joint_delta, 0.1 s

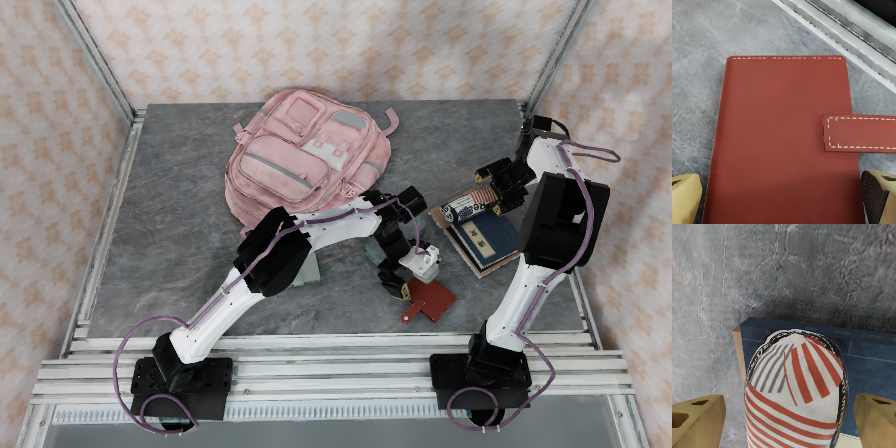R joints -17 114 85 -53 -13 47, 398 -384 65, 20 18 -96, -87 -42 -26, 63. L joints -52 145 118 -50 44 75, 189 -200 28, -50 -51 -71, -71 70 0, 78. Camera -176 -11 957, 49 0 -87, -2 -100 -1

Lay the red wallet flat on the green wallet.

R495485548417500496501 L510420462487485456481
